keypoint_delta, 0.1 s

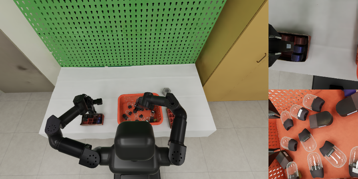R -18 1269 574, -37 92 14, -26 4 -97, 53. L -414 1201 502, 8 99 -9, 14 -10 -99, 22. Camera 1403, -2 85 53, 100 2 0

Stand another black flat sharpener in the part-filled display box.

R518507519514509494523508483 L472504485488505530496499487
